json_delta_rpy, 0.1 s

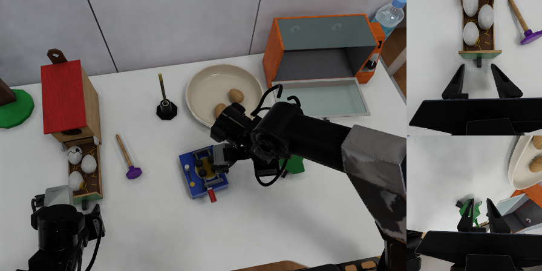R 321 -136 66, 35 -26 -90, 93 -6 37, 29. L 264 286 29, 68 5 -73, 4 -100 -3, 59. Camera 82 49 673, 44 -8 -89, -18 -98 0

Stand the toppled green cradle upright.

{"right": {"position": {"x": -8.2, "y": -3.2, "z": -2.0}, "rotation": {"roll": -4.1, "pitch": 1.3, "yaw": 5.8}, "grip": 0.29}, "left": {"position": {"x": 9.4, "y": 0.0, "z": 12.7}, "rotation": {"roll": -0.2, "pitch": 0.3, "yaw": -0.1}, "grip": 0.67}}
